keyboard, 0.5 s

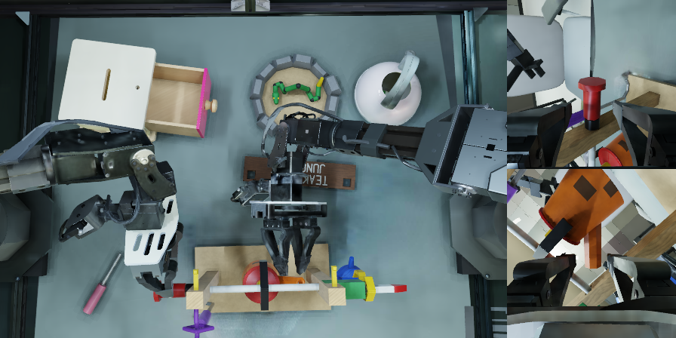R 60 725 -72, -3 6 -100, 71 70 2, 34. L -126 667 -83, 3 64 -76, -2 76 64, 42. Camera 858, 0 99 12, 100 0 0

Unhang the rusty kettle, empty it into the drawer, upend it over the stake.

R> f2 s13 L> d1 f7 s10
